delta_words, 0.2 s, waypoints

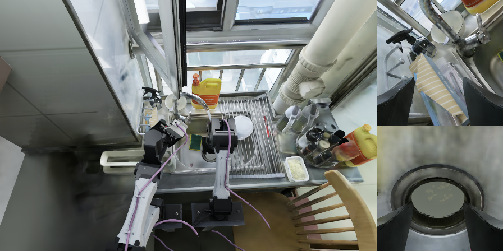R 131 1169 480, 0 96 27, 100 -1 4, 63. L -99 755 428, 26 26 93, 75 55 -36, 59. Camera 982, 0 87 50, 100 0 0

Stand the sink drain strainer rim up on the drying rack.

R up 13 away 3 tipaway 1 open 12 L right 0 open 1
